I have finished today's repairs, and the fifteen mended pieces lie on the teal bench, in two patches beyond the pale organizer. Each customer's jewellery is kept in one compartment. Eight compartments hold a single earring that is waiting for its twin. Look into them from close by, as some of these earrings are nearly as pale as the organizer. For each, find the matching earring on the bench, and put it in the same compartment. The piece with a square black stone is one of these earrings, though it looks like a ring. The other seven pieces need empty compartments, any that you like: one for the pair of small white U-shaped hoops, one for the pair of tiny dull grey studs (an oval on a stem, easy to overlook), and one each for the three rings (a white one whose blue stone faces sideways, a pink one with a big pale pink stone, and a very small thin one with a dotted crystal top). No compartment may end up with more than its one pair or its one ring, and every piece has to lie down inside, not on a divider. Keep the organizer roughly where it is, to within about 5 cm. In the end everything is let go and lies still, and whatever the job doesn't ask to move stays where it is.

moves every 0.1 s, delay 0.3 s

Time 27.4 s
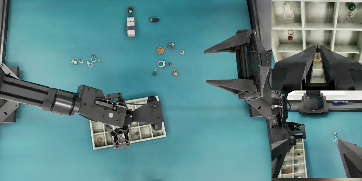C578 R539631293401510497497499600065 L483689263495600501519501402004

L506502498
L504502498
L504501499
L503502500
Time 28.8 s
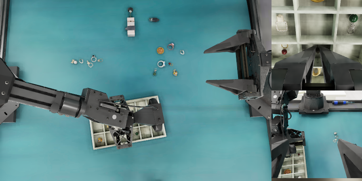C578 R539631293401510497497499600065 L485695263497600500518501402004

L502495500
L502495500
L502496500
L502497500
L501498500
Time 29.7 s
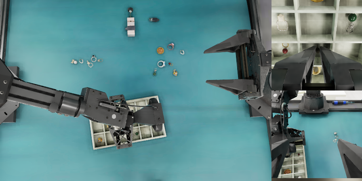C578 R539631293401510497497499600065 L485694263497600500518500402004

L501500500500500500514
L501500500500500500506
hold
hold
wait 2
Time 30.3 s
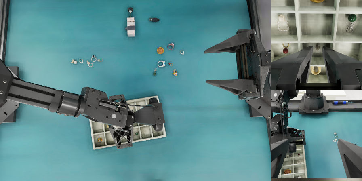C578 R539631293401510497497499600065 L485694263498600500518500402011

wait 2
L502493499
L505486499
L504480499
L503476500
L500481504501501499500
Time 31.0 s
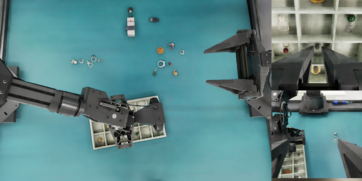C578 R539631293401510497497499600065 L486692263497600500518500402009

L497488509
L493494522500502499515
L487499534500502500515
L487501531500501501509
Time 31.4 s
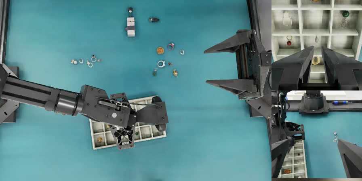C578 R539631293401510497497499600065 L486686263498600500518501402009

L486502532
L484502533500501501500
L483503537
L483504539500501501500
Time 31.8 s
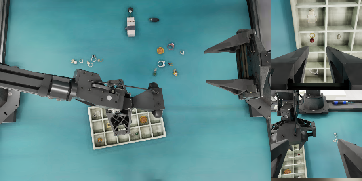C578 R539631293401510497497499600065 L484684273499600500515500401023

L482504539
L482504537500501501500
L482504537
L481505538500501501500
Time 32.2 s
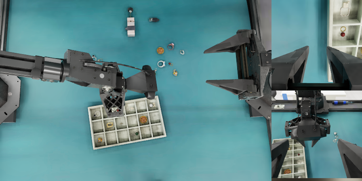C578 R539631293401510497497499600065 L479684286499600500513500401024

L482505537500501501500
L482505537500502502500
L482505536
L483506533
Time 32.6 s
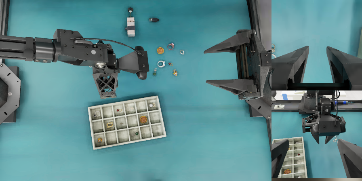C578 R539631293401510497497499600065 L474684300500600500511500401024

L486505524
L488506518500501501500
L489507515
L490507514500502501500
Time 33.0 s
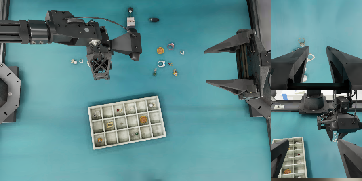C578 R539631293401510497497499600065 L470684312499600500510500401024

L491507509
L493510503
L495512500
L495514498
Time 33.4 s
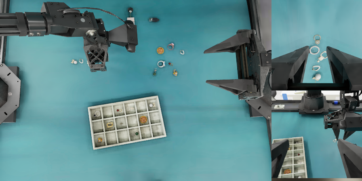C578 R539631293401510497497499600065 L468685319500600500508500400024

L494515497
L494516496499500503500
L494518496499501503500
L494518495499501504500
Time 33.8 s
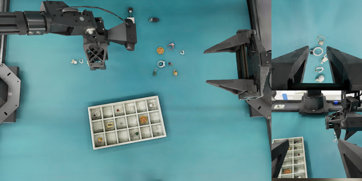C578 R539631293401510497497499600065 L468686319501600500508500400024

L494515495499500504500
L494512495499500503500
L494511496499500503500
L494511496499500503500
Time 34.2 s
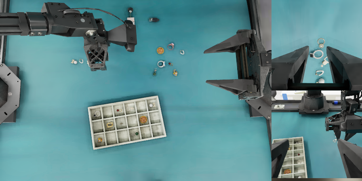C578 R539631293401510497497499600065 L468688319501600501508500400024

L494511495499500503500
L495508496
L498505497
L499503499
